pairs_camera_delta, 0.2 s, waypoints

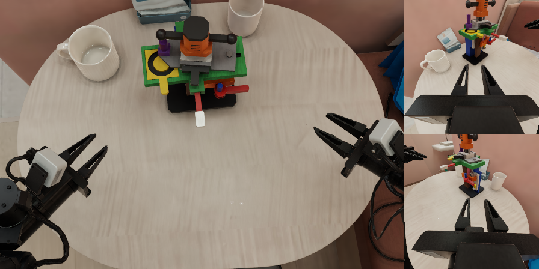R 222 -14 764, -77 -54 35, 62 -75 21, 27. L -181 20 750, 61 -68 40, 78 60 -17, 28. Camera 910, 0 -26 -97

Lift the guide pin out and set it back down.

R: position x=+0 y=+0 z=+0 grip=+1 | L: position x=-3 y=+7 z=+5 rotation rx=+0.0 ry=+0.2 rz=+0.7 grip=+1
